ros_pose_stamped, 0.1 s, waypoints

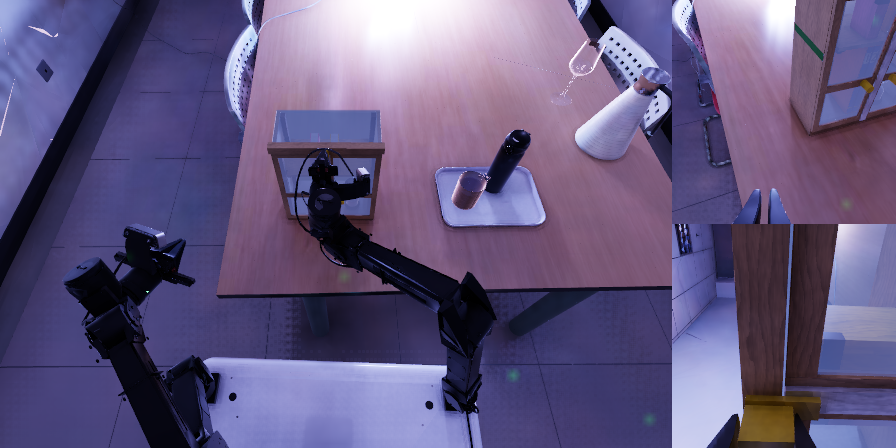R 447 19 320, 100 4 0, 0 -1 -100, 24. L 238 308 293, 89 -30 -34, -32 -95 -1, 4. Camera -100 -38 962, 51 3 -86, 3 -100 -2
right_pose: {position: {x: 0.4468, y: 0.0186, z: 0.3199}, orientation: {x: -0.512, y: 0.486, z: -0.493, w: 0.508}}
right_gripper: {position: 0.0243}
left_pose: {position: {x: 0.2382, y: 0.3079, z: 0.2935}, orientation: {x: 0.806, y: -0.135, z: 0.569, w: 0.089}}
left_gripper: {position: 0.0040}

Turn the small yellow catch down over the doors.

right_pose: {position: {x: 0.4469, y: 0.0121, z: 0.3209}, orientation: {x: -0.501, y: 0.498, z: -0.494, w: 0.507}}
right_gripper: {position: 0.0472}
left_pose: {position: {x: 0.2383, y: 0.3085, z: 0.2941}, orientation: {x: 0.805, y: -0.132, z: 0.571, w: 0.091}}
left_gripper: {position: 0.0035}
